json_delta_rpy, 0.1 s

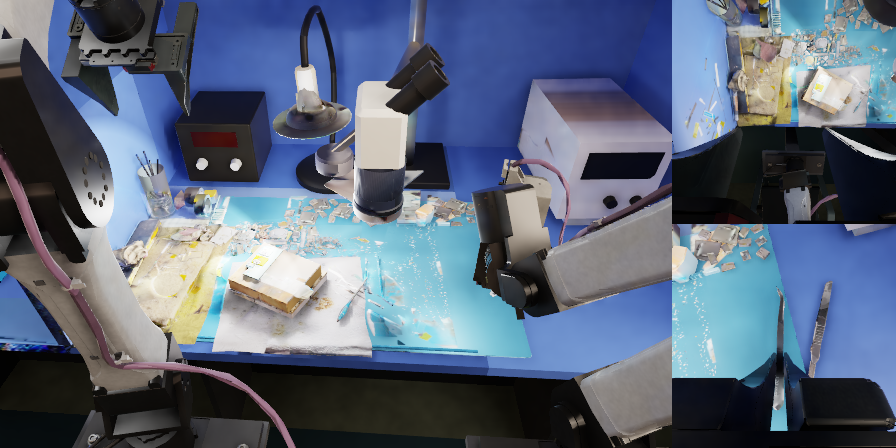R 291 -189 37, 85 -20 -49, -23 -97 0, 8. L 274 276 308, 50 0 -87, 2 -100 1, 87. Camera -241 -1 548, 77 8 -63, 8 -100 -3

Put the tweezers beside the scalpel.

{"right": {"position": {"x": 0.2, "y": -0.1, "z": -3.0}, "grip": 0.00}}
